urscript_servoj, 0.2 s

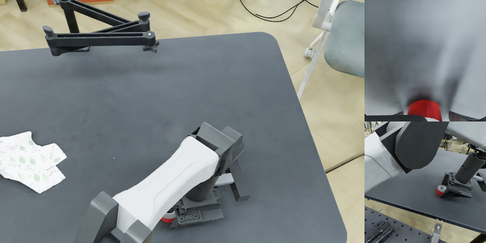R joints -39 152 135 -83 -7 36, 363 -237 15, -5 19 -98, -97 -25 0, 71. Camera 55 -266 804, 57 0 -82, -1 -100 0
servoj([-0.6848, 2.6473, 2.3633, -1.4468, -0.1189, 0.6219])
rq_move(10)

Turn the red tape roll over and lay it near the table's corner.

servoj([-0.6848, 2.6473, 2.3646, -1.4486, -0.1189, 0.6219])
rq_move(1)
